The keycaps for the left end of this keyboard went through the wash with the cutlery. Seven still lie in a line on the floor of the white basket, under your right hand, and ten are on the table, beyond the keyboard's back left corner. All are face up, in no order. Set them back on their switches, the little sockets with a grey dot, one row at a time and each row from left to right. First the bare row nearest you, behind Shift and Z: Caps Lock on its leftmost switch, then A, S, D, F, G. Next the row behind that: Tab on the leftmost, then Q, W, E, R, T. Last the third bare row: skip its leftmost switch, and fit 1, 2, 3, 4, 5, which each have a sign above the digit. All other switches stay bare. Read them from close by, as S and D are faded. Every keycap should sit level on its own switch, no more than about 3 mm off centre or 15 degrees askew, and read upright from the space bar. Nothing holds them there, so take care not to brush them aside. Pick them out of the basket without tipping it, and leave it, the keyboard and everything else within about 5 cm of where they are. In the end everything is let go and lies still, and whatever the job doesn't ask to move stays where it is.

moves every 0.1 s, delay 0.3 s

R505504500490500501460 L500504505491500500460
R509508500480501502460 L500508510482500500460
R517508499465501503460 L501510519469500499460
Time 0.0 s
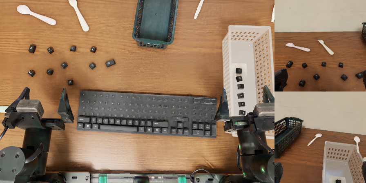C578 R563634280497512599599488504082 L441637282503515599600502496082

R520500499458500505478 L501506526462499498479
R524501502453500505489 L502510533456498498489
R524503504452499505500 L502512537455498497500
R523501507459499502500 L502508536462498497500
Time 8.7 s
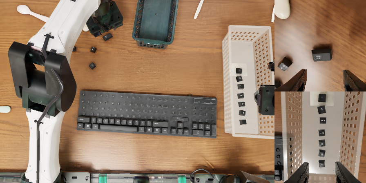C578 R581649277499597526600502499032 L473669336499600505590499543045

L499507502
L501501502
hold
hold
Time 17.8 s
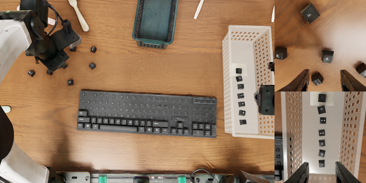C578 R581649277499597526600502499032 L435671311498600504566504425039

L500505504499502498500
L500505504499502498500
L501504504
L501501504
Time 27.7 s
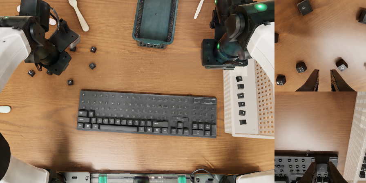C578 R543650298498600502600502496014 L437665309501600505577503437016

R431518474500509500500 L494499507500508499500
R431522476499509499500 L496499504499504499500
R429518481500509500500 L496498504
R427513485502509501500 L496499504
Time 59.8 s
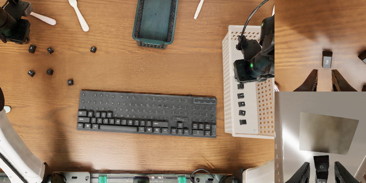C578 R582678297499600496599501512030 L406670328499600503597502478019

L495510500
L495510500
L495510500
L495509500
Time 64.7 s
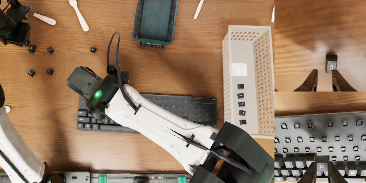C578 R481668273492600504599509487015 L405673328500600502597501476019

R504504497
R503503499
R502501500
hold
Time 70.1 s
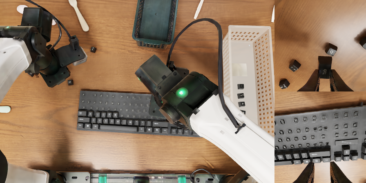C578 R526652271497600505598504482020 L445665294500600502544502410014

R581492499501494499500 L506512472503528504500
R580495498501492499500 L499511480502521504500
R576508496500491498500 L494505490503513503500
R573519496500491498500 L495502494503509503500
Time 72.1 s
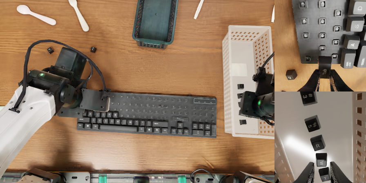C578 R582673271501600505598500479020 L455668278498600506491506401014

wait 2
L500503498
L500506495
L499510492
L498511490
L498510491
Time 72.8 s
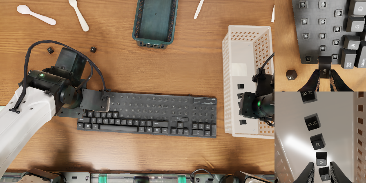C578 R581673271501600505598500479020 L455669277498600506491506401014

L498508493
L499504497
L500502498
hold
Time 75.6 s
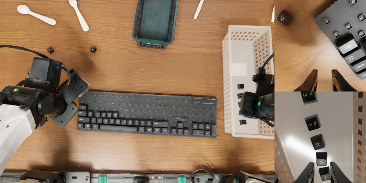C578 R581673271501600505598500479020 L445669274500599512585506447019

L502507497497477499500
L501506498498487500500
L500504498498492500500
L500504498498496501500
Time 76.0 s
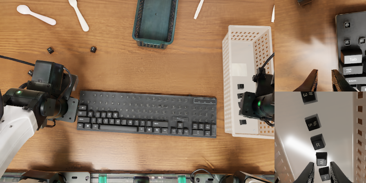C578 R581673271501600505598500479020 L445671273500599511599502484019

L500503498498497501500
L500503498498498501500
L499503498
L499502499
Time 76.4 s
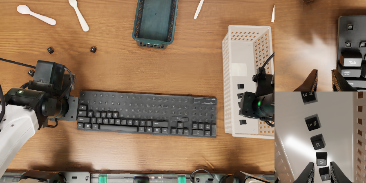C578 R581673271501600505598500479020 L445671273500599511599501490019

hold
hold
hold
hold
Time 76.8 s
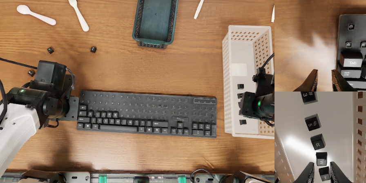C578 R581673271501600505598500479020 L446672273500600509600501491019

L501502499500500501482
L503504498500500501482
L504507496
L505509495
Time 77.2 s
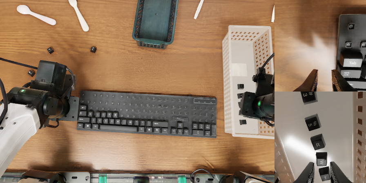C578 R581673271501600505598500479020 L446672273500600509600501491005

L504509495
L503508496
L501505498
L500504499
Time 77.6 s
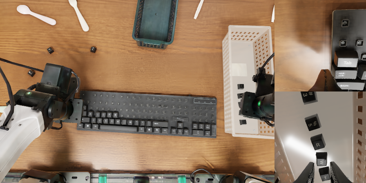C578 R581673271501600505598500479020 L448674271500600509599501490000

L499502500
L498501500
L498501501
L497501501
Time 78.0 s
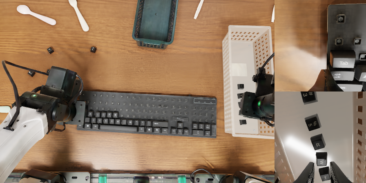C578 R581673271501600505598500479020 L449676270500600508600501490000

L497501501
L498500500
hold
hold
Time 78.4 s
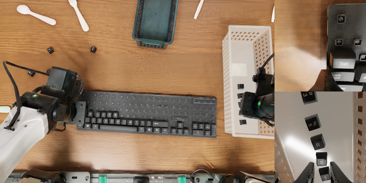C578 R581673271501600505598500479020 L449676270499600509600501491000

hold
hold
hold
hold
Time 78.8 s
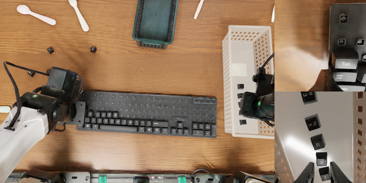C578 R581673271501600505598500479020 L449676270498600509600502491000

hold
L501500500
L502500500
L502500500
L502499501
hold
L501499501500501500500
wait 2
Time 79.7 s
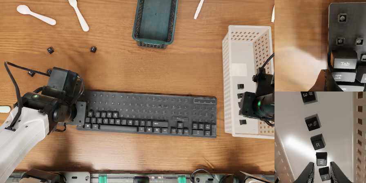C578 R581673271501600505598500479020 L449676270499600509600502491000

hold
hold
L501499501
hold
L502499501
L502499501501501500500
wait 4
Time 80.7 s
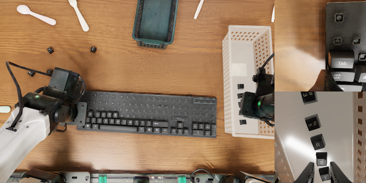C578 R581673271501600505598500479020 L450676270499600509599502490000

hold
hold
L501500501500501499500
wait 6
L501500500
hold
hold
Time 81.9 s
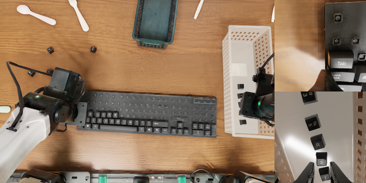C578 R581673271501600505598500479020 L450676270499600509599502489000

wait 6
L499500500
L497500501500499500500
L496492506505497500500
L494484511509495499500
L494474510509496499500
L495468506505497499500
L494477511501509502500
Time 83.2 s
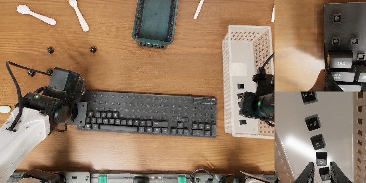C578 R581673271501600505598500479020 L450673272500599514600501490000

L493487520500521504500
L489495531497542507500
L486499537494558510500
L484500546493571510500
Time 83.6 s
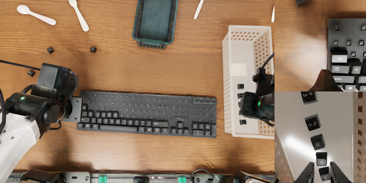C578 R581673271501600505598500479020 L448666277500599517598503481000

L483502550493578509500
L485510541493574507500
L488518530494568506500
L493519512495552504500
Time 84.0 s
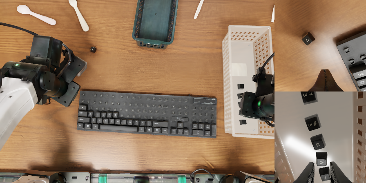C578 R581673271501600505598500479020 L443666294500599510567508426000

L496517502496539502500
L498510499498524501500
L499507498498514500500
L499506496497507500500
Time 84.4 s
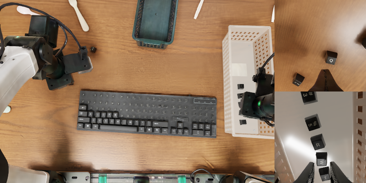C578 R581673271501600505598500479020 L441671298499600506525506403000

L499506496497503499500
L499506496
L499505496
L499504497
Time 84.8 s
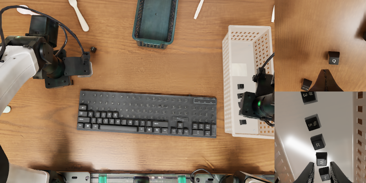C578 R581673271501600505598500479020 L441671299499600506514506401000

L500503497
L500502498
L500501498
L500501498
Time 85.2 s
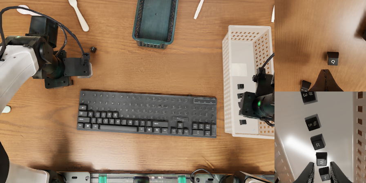C578 R581673271501600505598500479020 L441672298500600505513505401000

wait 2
L501503498499500500531
L501506497498500500531
L502511494496500500519
L503514493495500500500
L504512494495500500500
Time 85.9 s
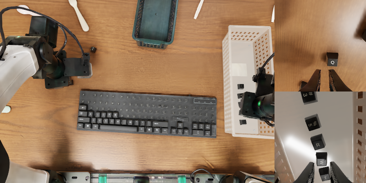C578 R581673271501600505598500479020 L441673298500600504513504401031

L504510495496500500500
L504505497
L503502499
L503500500
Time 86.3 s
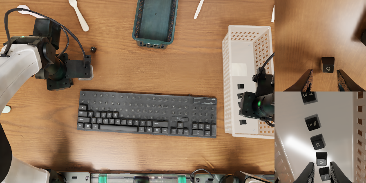C578 R581673271501600505598500479020 L441677297500600498513498401031

L503500500
L503500500
L502500500
L502500500
L502500500
L502500500
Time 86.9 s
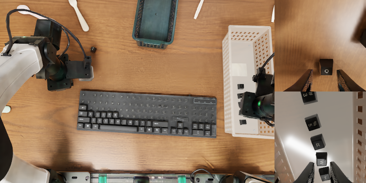C578 R581673271501600505598500479020 L441677296500600498514498401031

L502500500
hold
hold
hold
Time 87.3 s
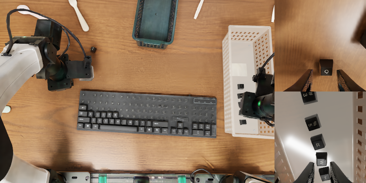C578 R581673271501600505598500479020 L441677296500600498514498401031

hold
L500500500500500500479
L500500500500500500479
L500500500500500500489
hold
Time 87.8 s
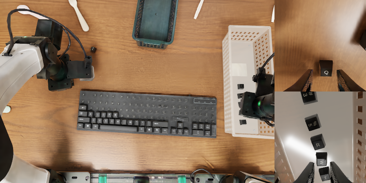C578 R581673271501600505598500479020 L442677296500600498514498401017

hold
hold
L500491504504500500506
L500481508507500500500
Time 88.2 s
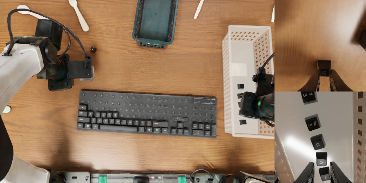C578 R581673271501600505598500479020 L442677296500600498514498401013

L508471501507489500500
L515461495507478499500
L529463483506458497500
L538471474505441496500
L541483465503428494500
L538491462501420493500
L525499466501424493500
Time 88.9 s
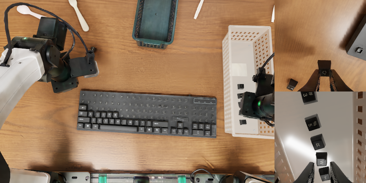C578 R581673271501600505598500479020 L451667292501600504541503409013

L515505471501429493500
L506506481502444495500
L501505489502458496500
L499500497503474498500
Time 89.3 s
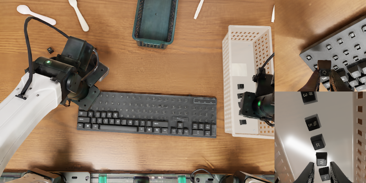C578 R581673271501600505598500479020 L461668279503600505593499462013

L499497500503485499500
L499495503504493499500
L499495503504496500500
L499496503504498500500
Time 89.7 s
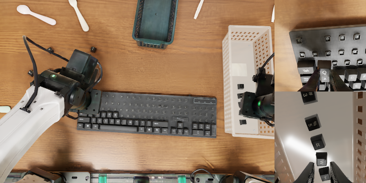C578 R581673271501600505598500479020 L461670276503600505599497488013

L498496503503499500500
L498496502
L498498501
L498499501
